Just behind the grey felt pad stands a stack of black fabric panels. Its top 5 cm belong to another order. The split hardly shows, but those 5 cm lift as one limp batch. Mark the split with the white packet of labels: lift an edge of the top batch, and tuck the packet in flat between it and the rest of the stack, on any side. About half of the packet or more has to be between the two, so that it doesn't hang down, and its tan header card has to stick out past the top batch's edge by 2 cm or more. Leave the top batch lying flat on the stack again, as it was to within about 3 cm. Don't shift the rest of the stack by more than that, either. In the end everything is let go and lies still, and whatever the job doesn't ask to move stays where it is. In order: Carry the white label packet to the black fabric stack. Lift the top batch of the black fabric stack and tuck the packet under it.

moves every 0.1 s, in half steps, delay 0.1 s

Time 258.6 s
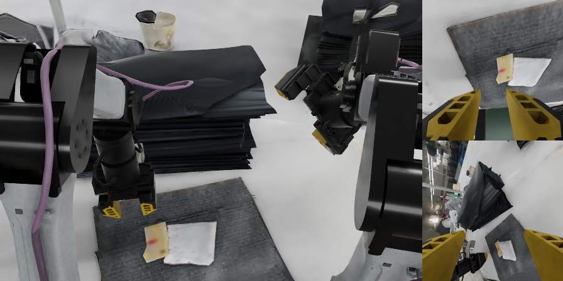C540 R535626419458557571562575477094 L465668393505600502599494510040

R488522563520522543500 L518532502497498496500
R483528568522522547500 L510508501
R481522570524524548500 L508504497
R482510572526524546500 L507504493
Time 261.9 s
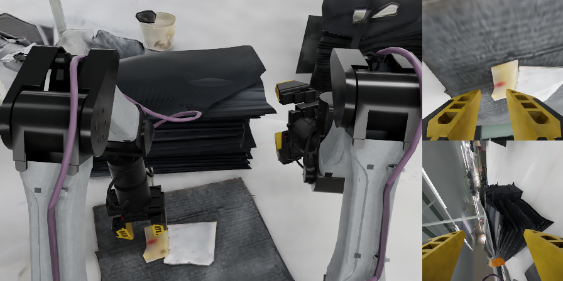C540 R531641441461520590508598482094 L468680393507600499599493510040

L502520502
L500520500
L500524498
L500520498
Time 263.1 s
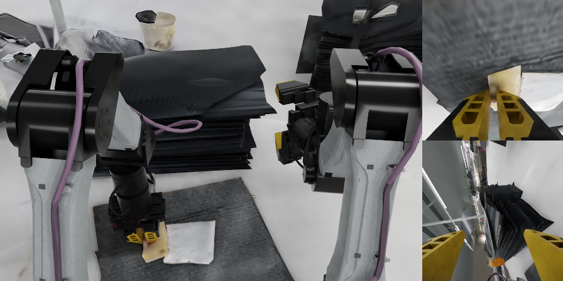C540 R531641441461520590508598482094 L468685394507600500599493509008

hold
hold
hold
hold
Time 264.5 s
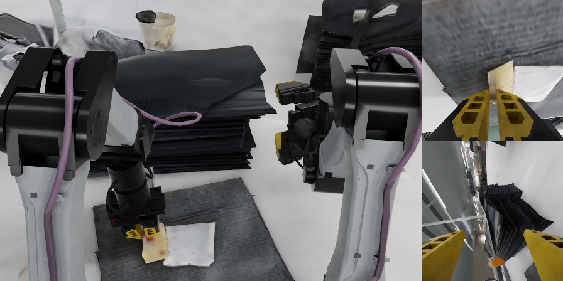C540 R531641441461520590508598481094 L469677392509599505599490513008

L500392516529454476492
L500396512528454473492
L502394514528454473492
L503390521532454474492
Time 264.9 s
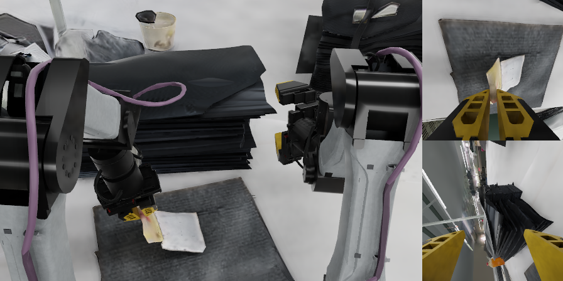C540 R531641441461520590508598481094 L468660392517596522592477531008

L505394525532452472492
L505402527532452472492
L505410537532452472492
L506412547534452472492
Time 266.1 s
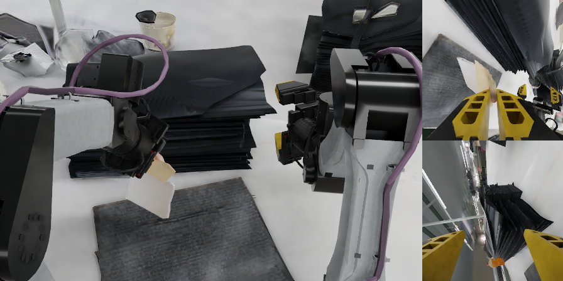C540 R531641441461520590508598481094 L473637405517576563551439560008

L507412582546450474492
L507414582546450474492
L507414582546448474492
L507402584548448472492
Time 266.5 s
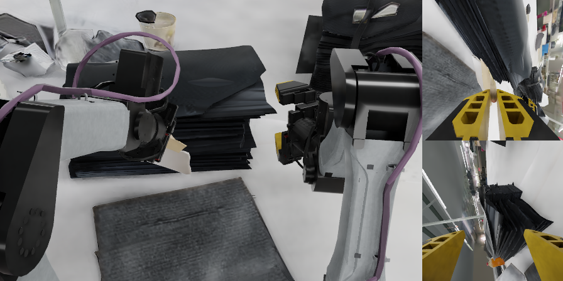C540 R531641441461520590508598481094 L476632414507565576531427560008

L506392588552448473492
L505386587552450471492
L501388585550452472492
L497392584546456474492
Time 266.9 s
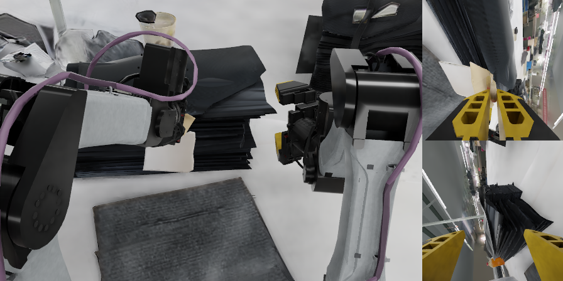C540 R531641441461520590508598481094 L478626424495553585513416553008

L495394584541462477492
L493396586539468479492
L492412561530476484492
L493426537526484487492
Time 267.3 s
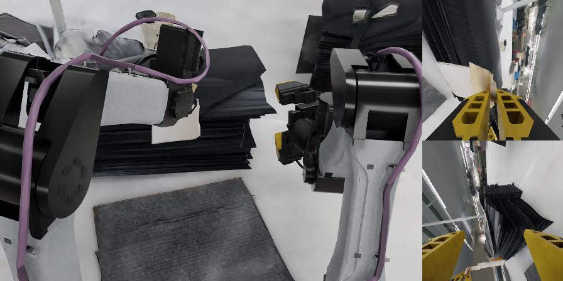C540 R531641441461520590508598481094 L478619433487545588502411546008

L493440519521488491492
L496446516519492492492
L496446516519494492492
L498446516519494492492
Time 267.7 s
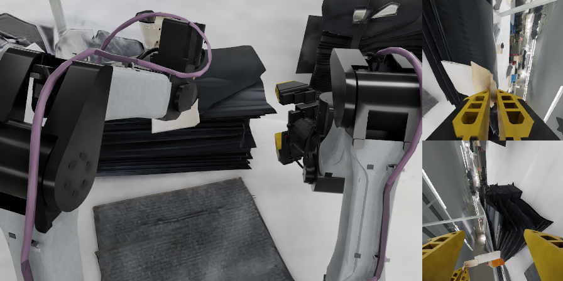C540 R531641441461520590508598481094 L477617435484543589499410544008

L500450514517496492492
L499460510513496496492
L499476504506498497492
L500490500
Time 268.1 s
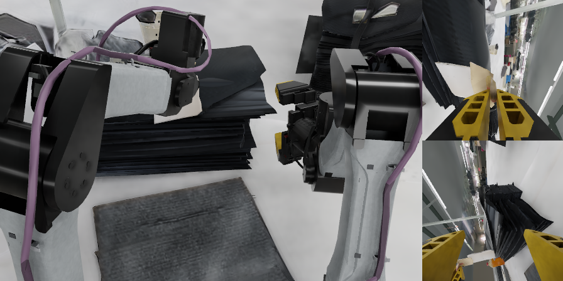C540 R531641441461520590508598481094 L477612437483537591495407537008

L500496498
L500496498
L500496498
L500496498
L500496498
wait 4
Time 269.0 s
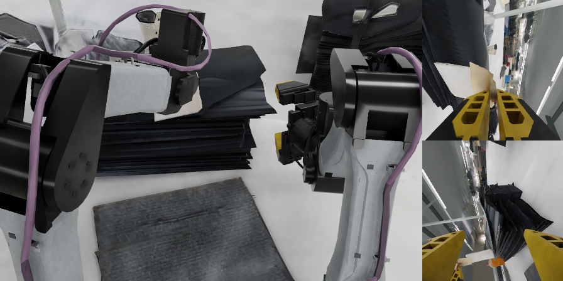C540 R531641441461520590508598481094 L477611437482537591495407536008

hold
hold
hold
hold
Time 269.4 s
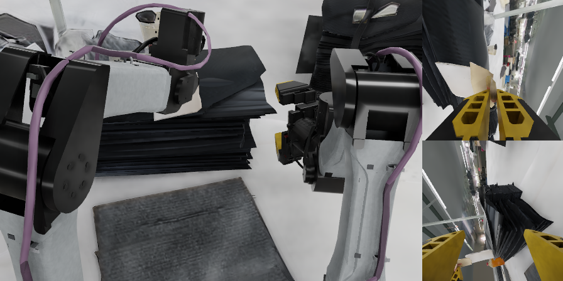C540 R531641441461520590508598481094 L477611437482537591495407537008

R491502521
R483504540
R476506557
R476512557
R481518552
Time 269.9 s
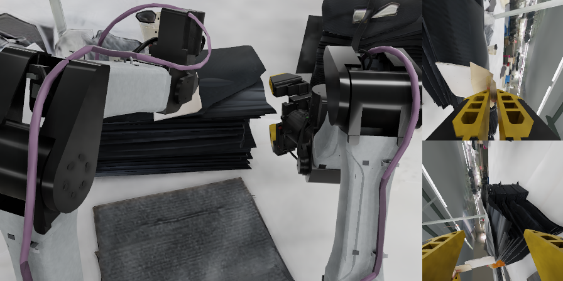C540 R528640448459518590509598484094 L477611437483537591495407537008

R483522548494502501500
R486524543494504501500
R489524539494504503500
R493520523494504503500
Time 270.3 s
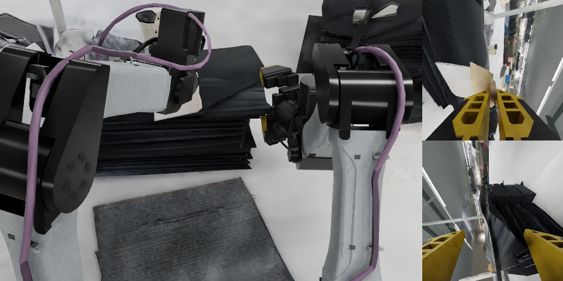C540 R525642456459518589510598485094 L477611437483537591495407537008

R499516510494504503500
R502512500494504503460
R504510501496504501460
R502508500496502501460
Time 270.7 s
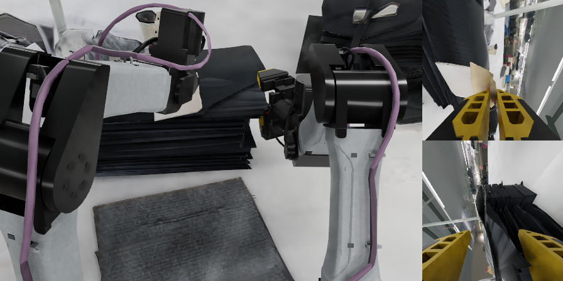C540 R524643458460520589509598483067 L477611437483537591495407537008

R500498502500502502460
R500500500500502502460
R500500500500502502460
R500500500500502502460
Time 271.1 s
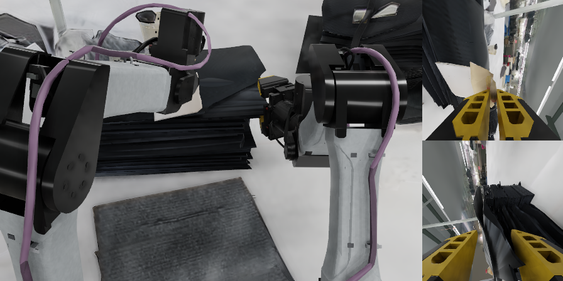C540 R524644458460520589509598482053 L477611437483537591495407537008

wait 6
R499484504490500499490
R499468506482500498490
R498442514466498496490
R497420520456496494490
R496402528450496493490
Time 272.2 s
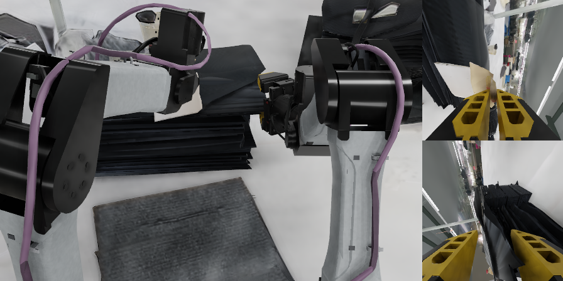C540 R524641459460529587510596472052 L477611437483537591495407537008

R493394525450494493460
R490412511464492495460
R488402515476492499460
R487390522488492502460
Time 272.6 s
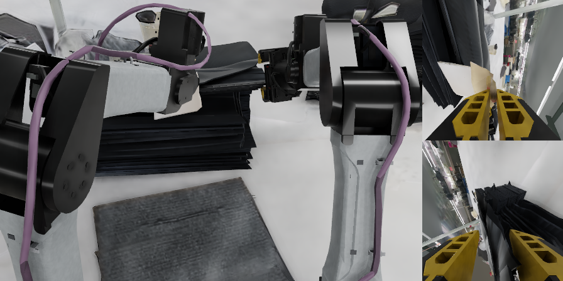C540 R525634465462553576513584448048 L477611437483537591495407537008

R489392525496492503490
R487382541507490505490 L499502506
R485366554517490508490 L498502512
R485368550523490509490 L498502512
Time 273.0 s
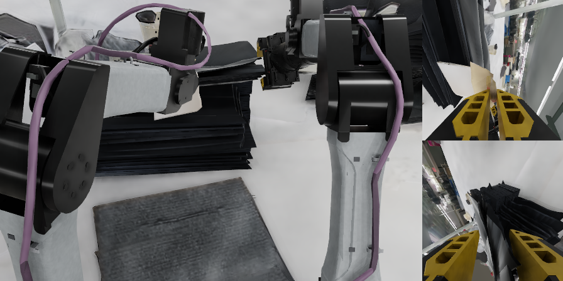C540 R524631468464566566516574435048 L477611437483537591495407536008

R484360558529490512490 L499506522
R482354562530492514490 L498514532
R482354558532492514490 L496520530
R483360548536494515490 L495528522
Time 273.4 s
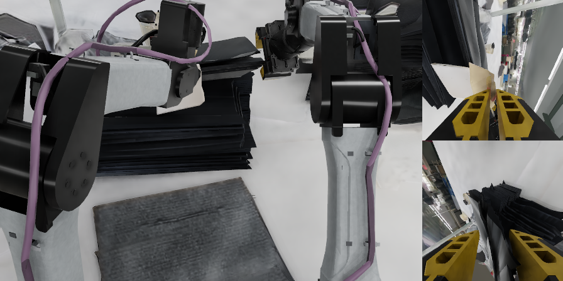C540 R524628473463569562519571432047 L478607440484534593494406534008

R484356544538494515490 L492532529494500503492
R484356544538494515490 L492530527494500501492
R484356542540494515490 L493530523494498501492
R485358538540496517490 L494532511494498501492
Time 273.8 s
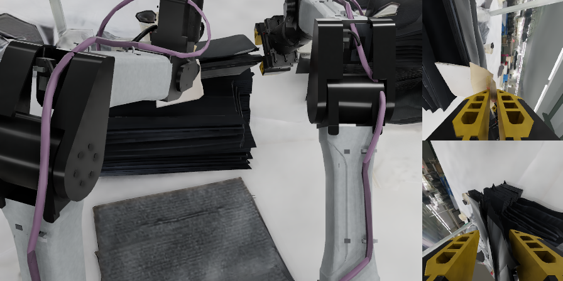C540 R524628474463570561520570431047 L477608443484535592494406534008

R485358536542496518490 L497528510494500501492
R485358536542496518490 L497528508494500501492
R485358536542496518490 L497528508
R485360536540496517490 L495526507
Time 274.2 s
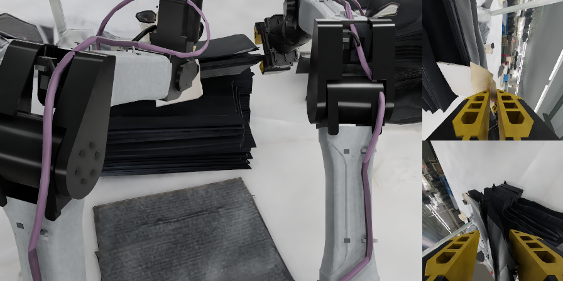C540 R523627474463570561520570432047 L477608443484535592495406535008

R484362544538496517490 L493518523
R487382539534498515490 L490508541
R494412529527500512490 L489502553
R499456520515500510490 L491504549
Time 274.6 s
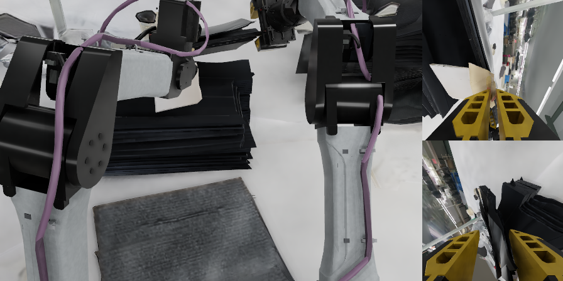C540 R520614478458561567519578441047 L476611448483536592494407536008

R504474513511500508490 L493506539
R506474513511500506490 L496506528
R506474515511500506490 L499506522
R506474515511500506490 L498520512
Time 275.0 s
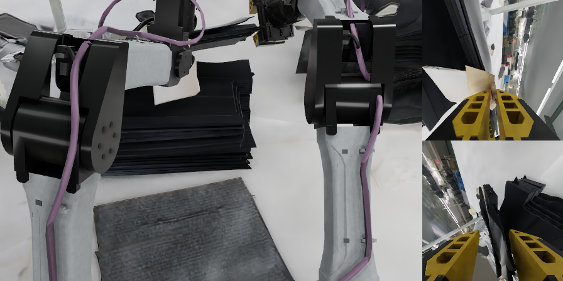C540 R520613478458560568517579441047 L475611455483536592494407535008

R506476515512500504490 L499534504
R506476513512500504490 L503544492
R506480513510500501490 L504552482
R509486509508502501490 L508554459
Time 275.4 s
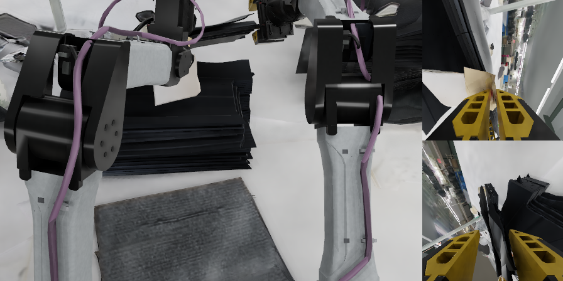C540 R519611479456558569516581443047 L474612456483535592494406535008

R509490505 L510544441
R509492505 L512526427
R512494504 L512530411
R512496504 L510546407
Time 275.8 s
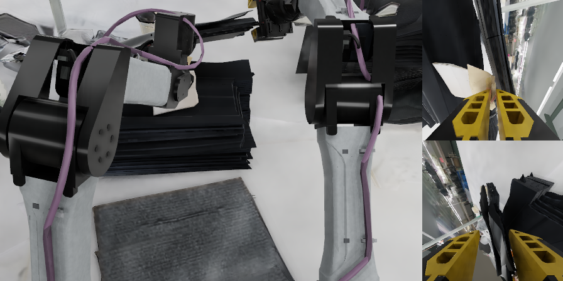C540 R519610479455556570515582444047 L475620447485537592496407537008

R510496503 L510546413
R510496503 L507522434506494499492
R510496503 L507514444510494497492
R508496503 L507516446513494496492
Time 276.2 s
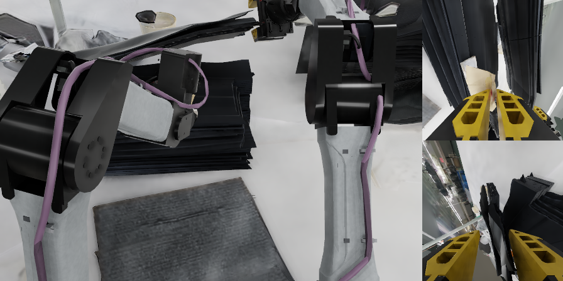C540 R519610479455556570515582444047 L477630436484541590498409542008

R508496503 L506514452511494495492
R508496503 L506528456511494495492
R506498503 L505532464513494494492
R506496503 L502528470511496495492
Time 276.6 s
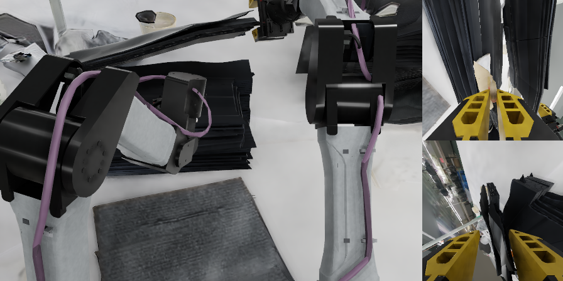C540 R519610479455556570515582444047 L478636430483540590497408540008

R506496503 L503540478506496497492
R504494503 L502542484506496497492
R504494503 L504544484504496497492
R502492502 L501542492
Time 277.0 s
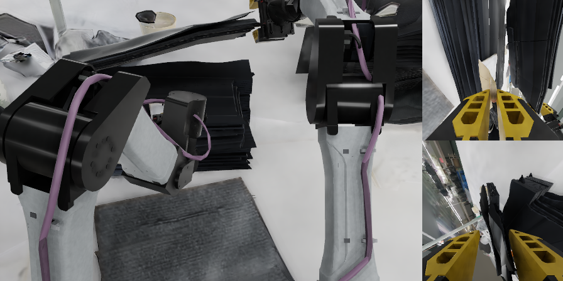C540 R520611479455556569515581444047 L478643427483538591496407538008

R502490502 L502530500
R499488504 L499522504
R499488504 L499514508
R499490504 L498504512
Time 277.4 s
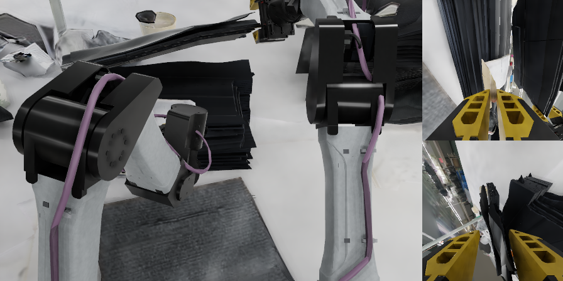C540 R520611479455556569515581444047 L478648428483538591496408538008

R499490504 L502500516
R499490504 L498498518
R501490504 L496502518
R499490504 L496502512
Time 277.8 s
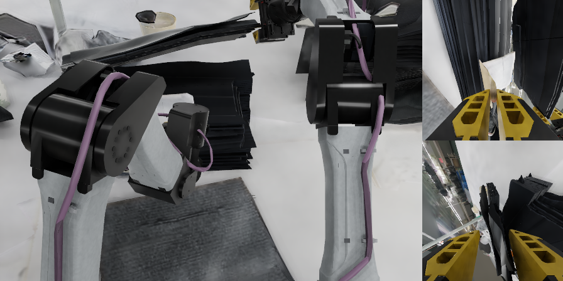C540 R520611479455556569515581444046 L478648430483537591496407537008

R501490504 L497502506
R501490504
R501490504
R501490504
R501490504
R501492504
R501492504
R501492504
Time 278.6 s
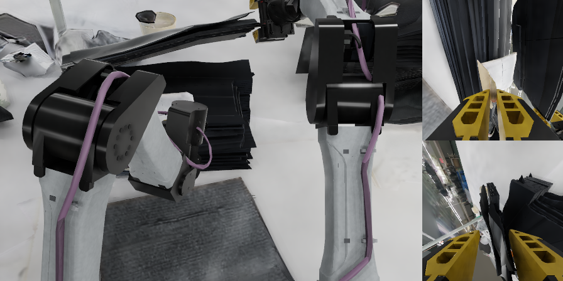C540 R520611479455556570515581444046 L478648432483537591495407537008

R501494504
R501494504 L498504498
R501494504 L498504498
R501494504 L499504496
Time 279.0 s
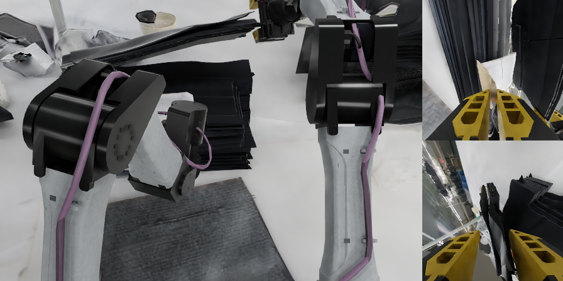C540 R520611479455556570515581444046 L478648432483536592495407536008

R501494504 L499504496
R501492504 L499504496
R501494504 L499504496
R501494504 L499504496
R502494502 L498504498
R502494502
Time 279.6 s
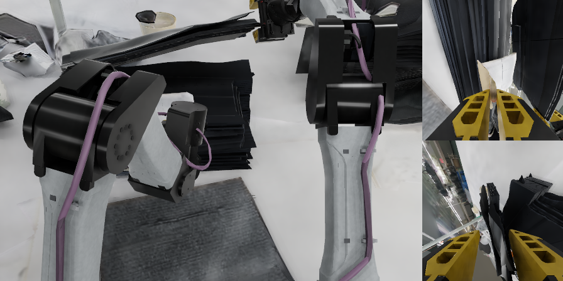C540 R520611479455556570515581444046 L478648432483536592495407536008

R502494502
R501494504
R501494504
R501494504
R502496502
R502498502
hold
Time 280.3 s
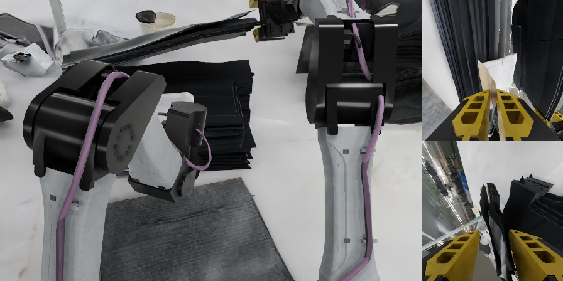C540 R520610479456556570516582445046 L478648432483537592495407536008

hold
L500484498504500501492
L503466496508500501492
L504454488514500504492
L504436482520500503492
L508442471526500503492
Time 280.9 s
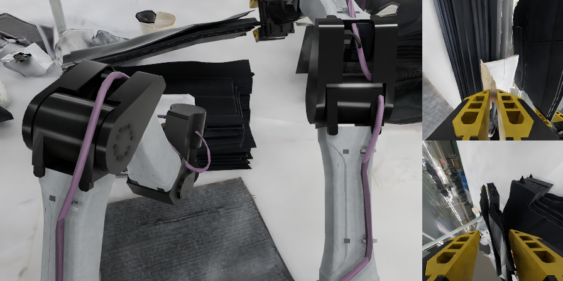C540 R520610479456556570516582444046 L477648430482536591496407536008

L511454463530500504492
L514478468530500504492
L515490480526500503492
L511498491522498503492
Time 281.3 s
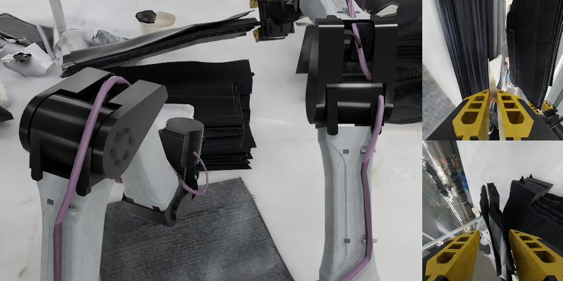C540 R520610479456556570516582444046 L477647424482529594497404528008

L511494495518500502492
L510490497516500502492
L512490498512500502492
L512496498510500501492
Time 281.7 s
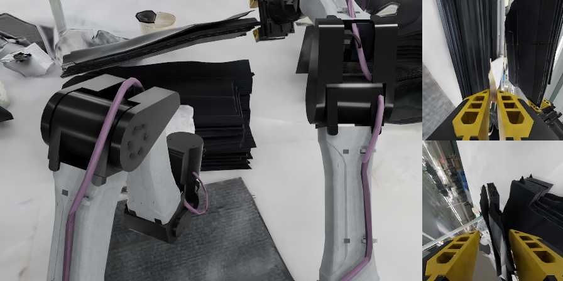C540 R520610479456556570516582445046 L477650424481523596497403523008

L513502496506502501492
L513506496
L513506496
L513502496
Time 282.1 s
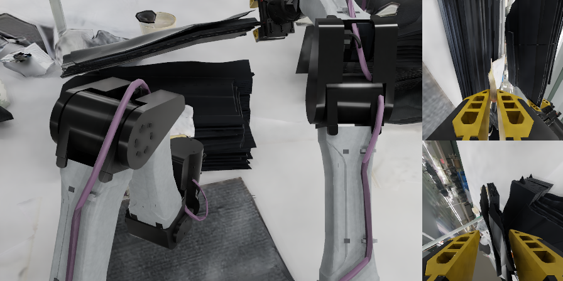C540 R520610479456556570516582445046 L477652423481522596497402522008

L513498496
L512494498
R499498504 L514492498
R499498504 L514494498
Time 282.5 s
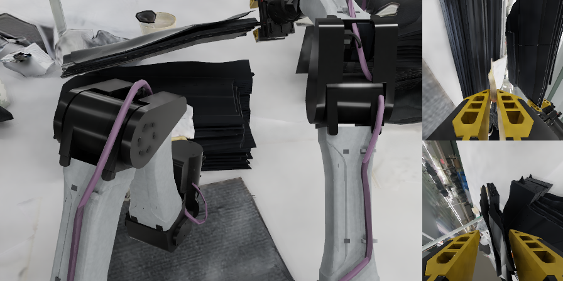C540 R520610479456556570516582444046 L477652423481521596497402521008

R499496504 L512494498
R499496504 L506496499
R499496504
R499496504
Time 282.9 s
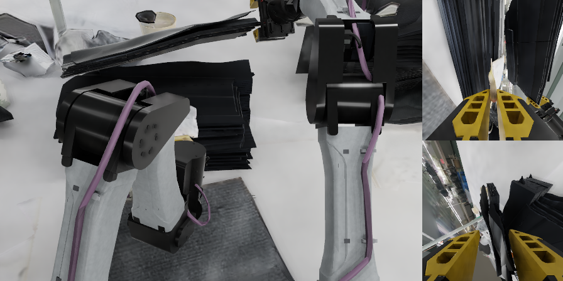C540 R520610479456556570516582444046 L479651423482520596498402520008

R497496504
R497496504
R497496504
R497496504 L503474504
R497496504 L507446509
R497496504 L515412524
R499496504 L523380541
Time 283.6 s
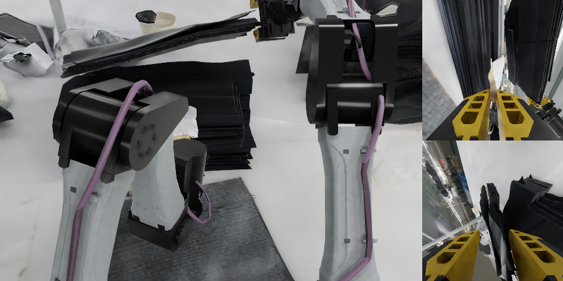C540 R520610479456556570516582444046 L479647423482521596498402521008

R499496504 L530376564
R497496504 L533390573
R497496504 L531414585491500505492
R497496504 L528428591489500507492
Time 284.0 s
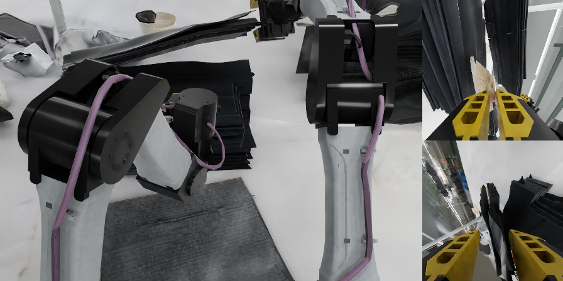C540 R520610479456556570516582444046 L484629434482515597496401515008

R497496504 L519440587489500505492
R499496504 L514466580487500506492
R498496502 L504496563483502506492
R498496502 L496504558485502506492
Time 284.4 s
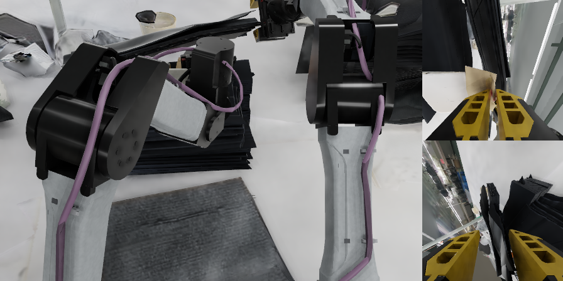C540 R520610479456556570516582444046 L490616449482515597496401515008

R499496504 L493500552487502504492
R499496504 L495492550492502503492
R500496502 L497492536494502501492
L496496530
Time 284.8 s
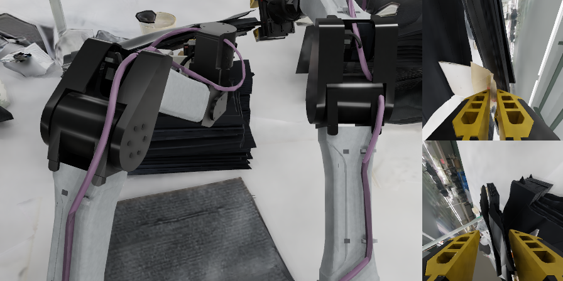C540 R520610479456556570516582445046 L490616456481518597498402518008

L492500527
L492498529
L490494529
L491492525
